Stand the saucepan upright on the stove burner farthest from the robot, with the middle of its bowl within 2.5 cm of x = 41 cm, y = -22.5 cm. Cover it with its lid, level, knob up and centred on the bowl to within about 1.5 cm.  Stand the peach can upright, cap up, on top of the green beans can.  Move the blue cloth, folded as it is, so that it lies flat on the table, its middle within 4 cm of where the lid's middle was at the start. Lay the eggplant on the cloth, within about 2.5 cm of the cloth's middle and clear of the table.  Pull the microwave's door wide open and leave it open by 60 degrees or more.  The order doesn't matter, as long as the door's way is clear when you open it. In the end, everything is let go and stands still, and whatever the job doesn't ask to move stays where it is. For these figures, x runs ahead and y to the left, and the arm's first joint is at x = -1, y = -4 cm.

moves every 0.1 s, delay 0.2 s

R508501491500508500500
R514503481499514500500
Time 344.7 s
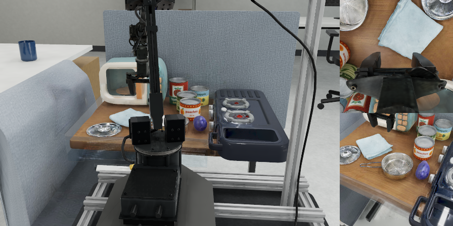C520 R481572499495600507401495511051

R519502477498517500500
R521501477499519500500
R521502477500519500500
R521502477499518500500
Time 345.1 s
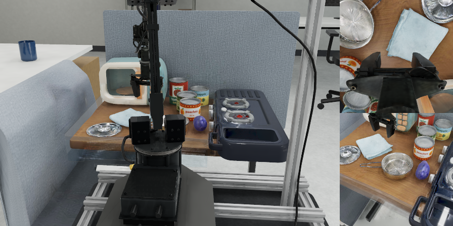C520 R487572491496600506406495534051

R522501477499518500495
R523502477499519500495
R523502477500519500500
R522502477500519500500
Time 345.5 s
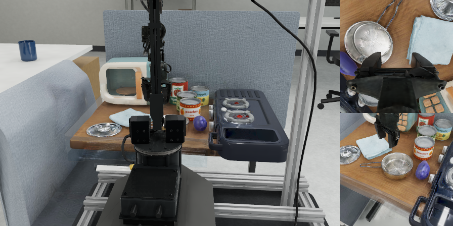C520 R495573482497600505418495558046

R522502477499519500500
R521502478499518500500
R515501486500511500500
R512502487500510500500
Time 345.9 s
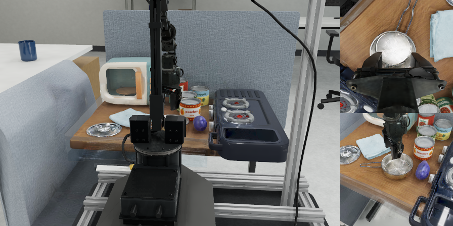C520 R504574473498600504436496577046

R511504488499511499500
R511504487499511500500
R508504491500507500500
R505506494499507500500
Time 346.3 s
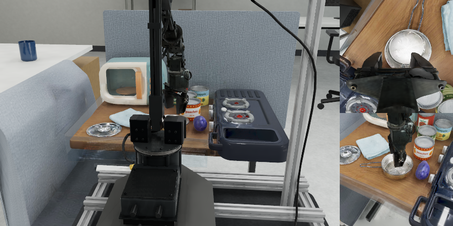C520 R508574468498600503447496585046

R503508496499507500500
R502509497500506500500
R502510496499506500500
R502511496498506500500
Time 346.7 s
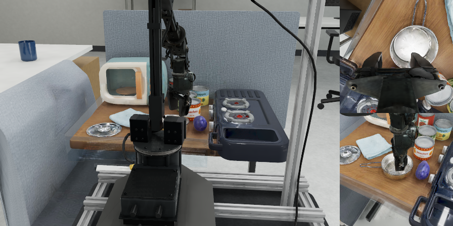C520 R510575467499600505456495589046

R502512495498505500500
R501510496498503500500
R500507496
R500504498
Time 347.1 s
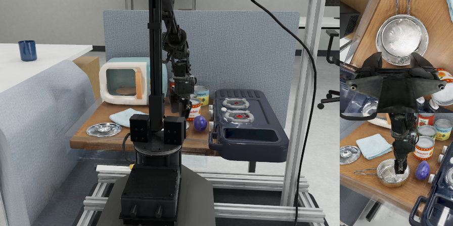C520 R511577466499600505462495593046

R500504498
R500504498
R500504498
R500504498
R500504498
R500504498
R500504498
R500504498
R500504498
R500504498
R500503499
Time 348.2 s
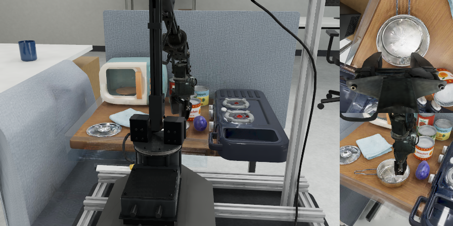C520 R511578466499600504463496593046

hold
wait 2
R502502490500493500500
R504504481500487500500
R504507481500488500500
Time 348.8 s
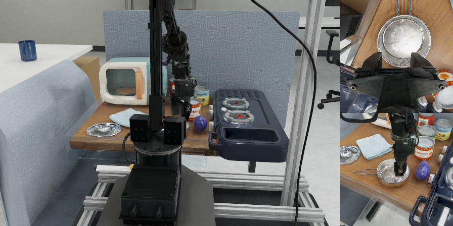C520 R511580464499600503460497591046

R504507486501491500500
R503511493501494500500
R502514497
R501516500
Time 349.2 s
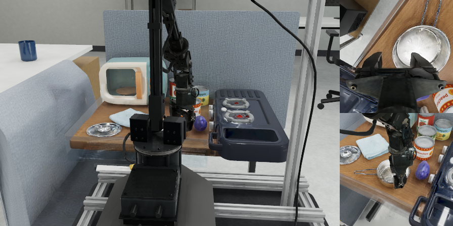C520 R512584459499600503448497585046

R500520498
R500513499499499500460
R499505498499499501460
R499501499500499500469
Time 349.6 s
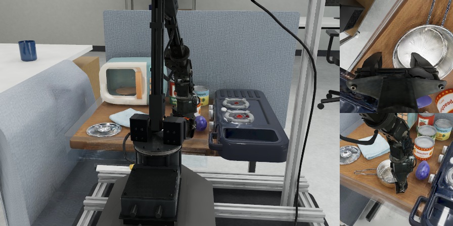C520 R512590459499600504448497585032

R500500500500500500489
R500500500500500500493
R499500500500499500493
R499500499499500500493
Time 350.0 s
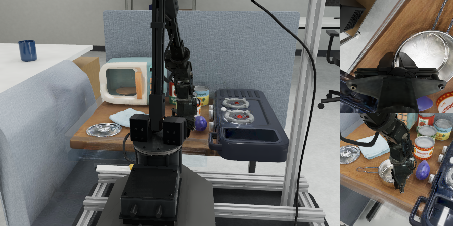C520 R512590459499600504447496585008

R499482499
R499465499
R502455505
R505454508504499500493
R516462516505499499493
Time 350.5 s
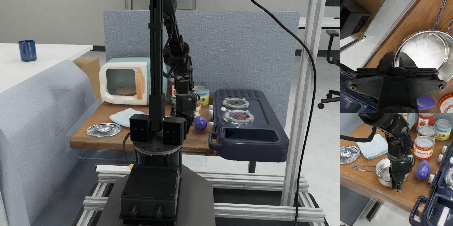C520 R511582456498600498448500585008

R526472521504500499493
R520484516
R522489515
R526492517
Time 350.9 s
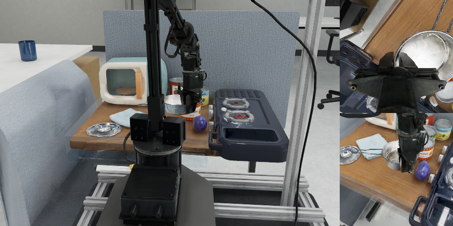C520 R518571462500600504448496585008

R528492519
R529493518
R528492518
R526492517
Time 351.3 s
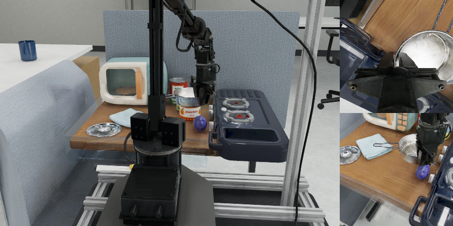C520 R528568469500600503447497585008

R516495510
R513496509
R513495509
R514494510
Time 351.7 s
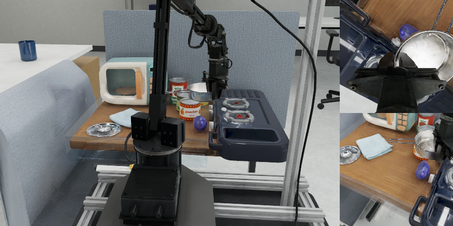C520 R535567473500600503448498585008

R511495508
R509495507
R508495506
R507495505
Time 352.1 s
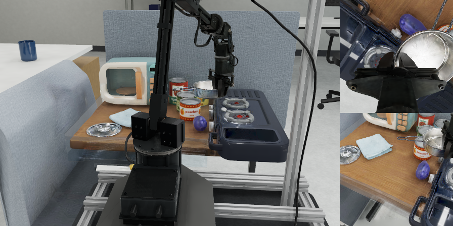C520 R539566476500600503448498585008

R507496505
R507496506
R506496504
R503496503
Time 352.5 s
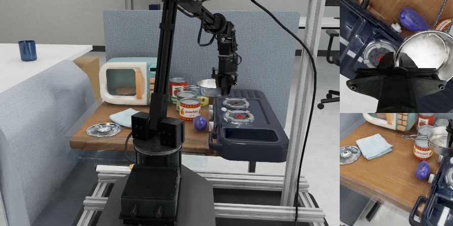C520 R542565478500600503448498585008

R501496501
R501496501
R500496502
R500496501
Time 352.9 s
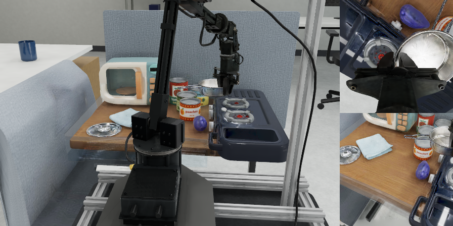C520 R543565478500600503448498585008

R501496501
R500496502
R500497501
R501496501
R500496502
R500496502
R500496502
R501497501
R507499507500491501493
R513500513500484501493
R517502517501483500493
R517503516501483501493
R517502515500482501493
R517503516500482501493
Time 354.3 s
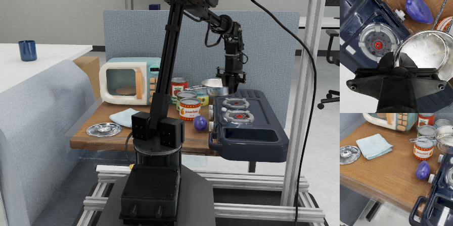C520 R548566484500600502429498570008

R517503516500483501493
R517504516500483501493
R517503515500482501493
R517503515500482501493
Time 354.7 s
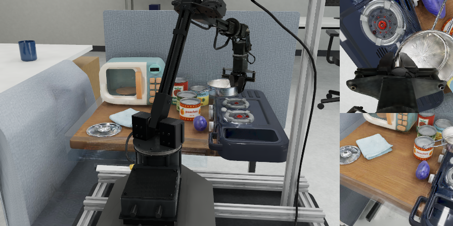C520 R554568490499600502413499549008

R517503516501483501493
R517504515501482501493
R516505515500482501493
R515505514500483501493
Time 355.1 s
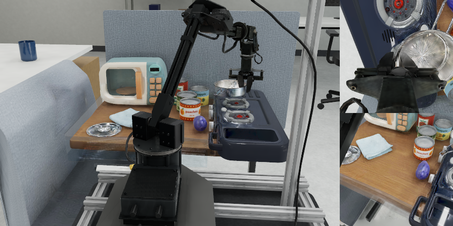C520 R560569497499600501403499525008

R509504509501490501493
R506506506500493501493
R505506506500491501493
R505505506501492501493
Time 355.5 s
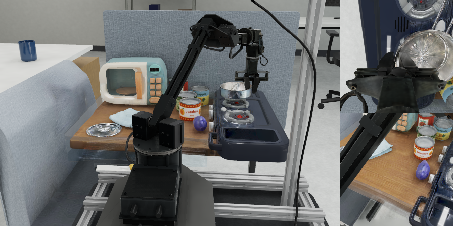C520 R564571500499600500400499509008

R503506503501496501493
R502505502
R501504502
R500504502
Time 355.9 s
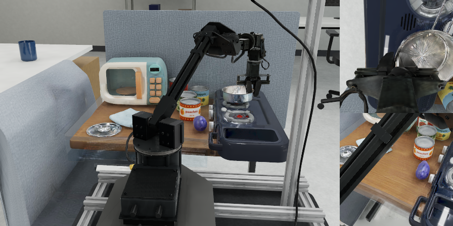C520 R565575501499600499400499503008

R500504502
R500502503
R500500502501499501519
R500499502501499501519
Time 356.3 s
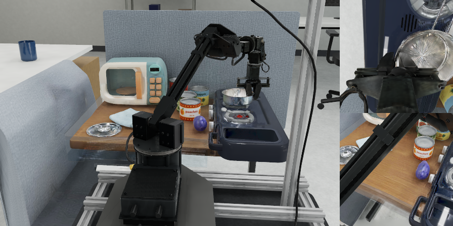C520 R565576501498600499400498503008

R500500501501499501514
R499498502
R500497501
R499497502
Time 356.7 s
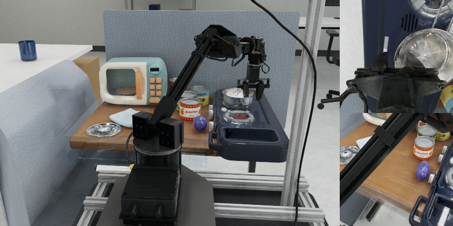C520 R565577502498600499400498503026

R499498501
R500497501
R500497501
R499497502
R499497502
R499497502
R499497502
R499497502
R499497502
R499497502
R499497502
R499497502
R500497501
R499497502
R500498501
hold
R500498501
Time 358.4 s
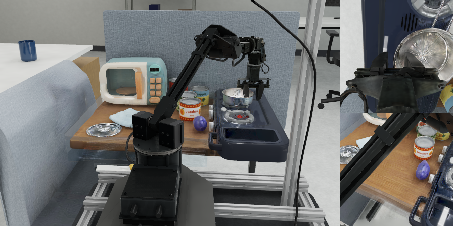C520 R565577502497600499400497503026

R499479501502499499500
R499461501503499499500
R486464498503503499500
R473472496503507498500
R476482497502505499500
R471490499502503500500
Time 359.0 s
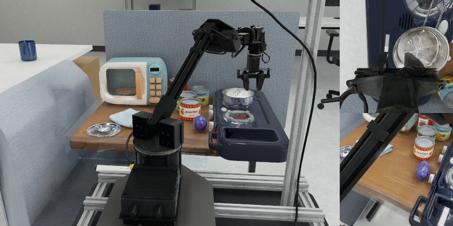C520 R563568499499600501401499510026

R463498498501507500500
R457499494500508500500
R469495499501503499500
R469495499502503499506
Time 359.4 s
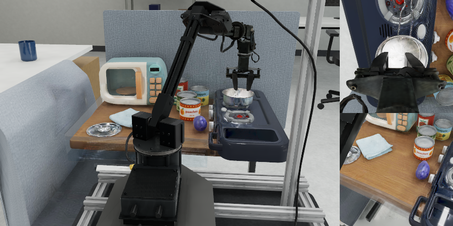C520 R552568497498600501402498522026

R465498497502507500506
R457500494500507500500
R470497499
R469497498501503500500
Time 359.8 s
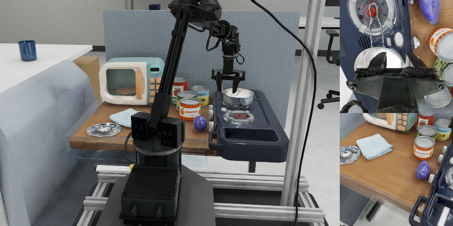C520 R542569495498600502406498533031

R465499496501507500500
R459500493501507500500
R470498497
R470498497501502499505
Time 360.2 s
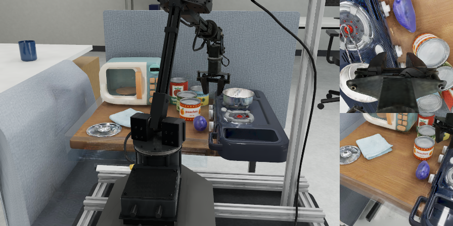C520 R531570492498600502410497543031

R465500495501507499505
R458501493500507500500
R469498497
R470499497501502499500
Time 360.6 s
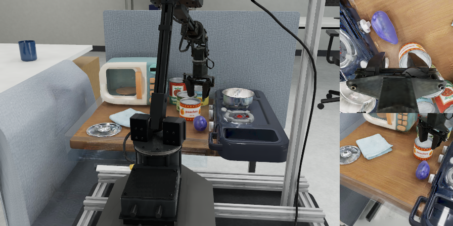C520 R520572490498600502415497553036

R466501494501507499500
R459502492501506500500
R470499496
R469500495501502500505
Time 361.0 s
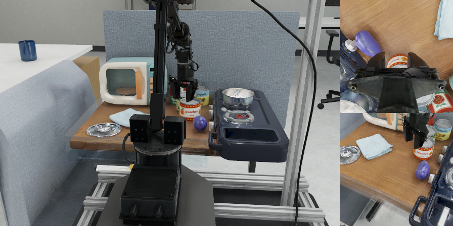C520 R509573488498600502422498562036

R465501493501507500505
R458502491500506500500
R469500495
R470501495501502500500
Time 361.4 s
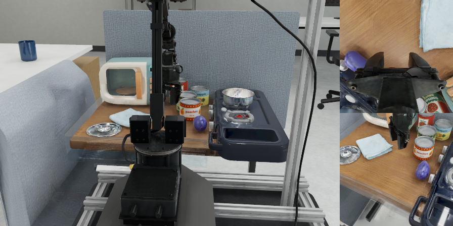C520 R498574485498600502429498571041

R466502492501507500500
R458502490500506500500
R470500493
R470501493501501500505
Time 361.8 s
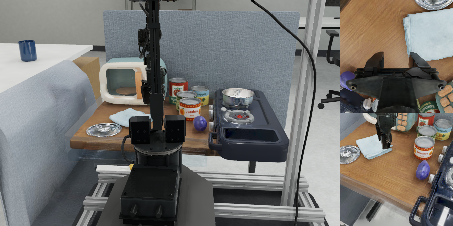C520 R487576483498600501438498578041

R466502492501507500505
R458503489501507500500
R469502493
R470503491500501499500
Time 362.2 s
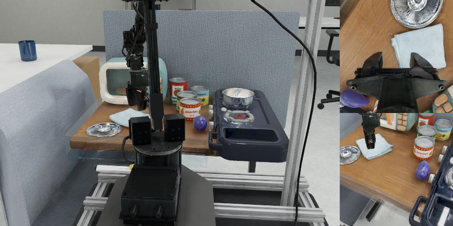C520 R476576480498600503447497585045

R468503491500505500500
R466504491500503500500
R470504492500503500500
R480502494
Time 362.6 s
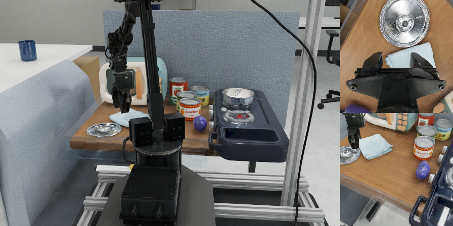C520 R466578477499600502454498589045

R486505497500500500500
R487507498500502500500
R488508498501503500500
R488507498501502500500
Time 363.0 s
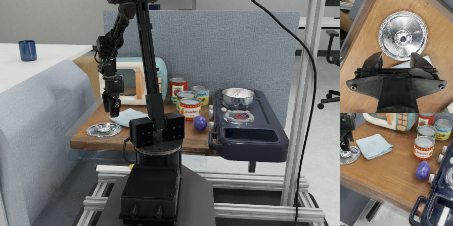C520 R462580475500600501458499591045

R490505498
R490506498500501500500
R490505499
R490505499501501501500
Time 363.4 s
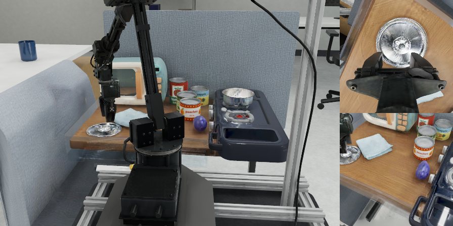C520 R459583474500600501462499593045

R491503500
R494501500
R495500500
R495499500
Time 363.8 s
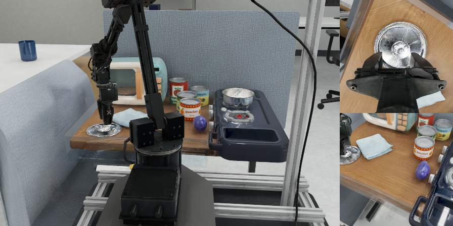C520 R458585474500600501464499593045

R495499500
R495499500
R495499500
R495499500
R496499500
R498499500
hold
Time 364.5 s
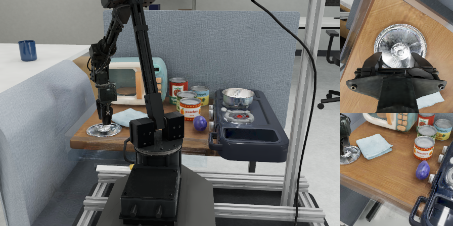C520 R457584474499600501463498593045

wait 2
R499511501
R498522501
R500524499
R502520497
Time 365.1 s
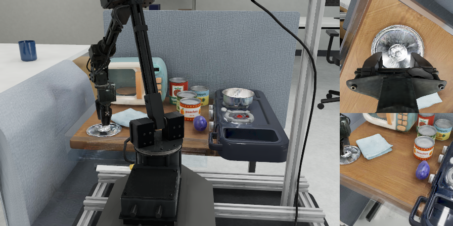C520 R456588475498600503463496593045

R501512497499500499460
R501505498499500499460
R500504498499500499470
R502504497498500499488
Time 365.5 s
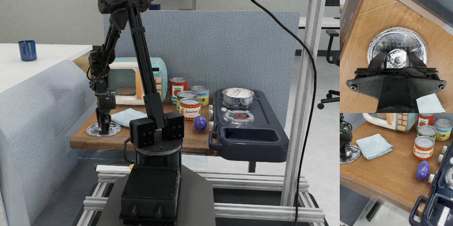C520 R456591476498600504463495593013

R502504497498500499488
R502504496498500499488
R504486497
R506467498
R512455501
R518448506
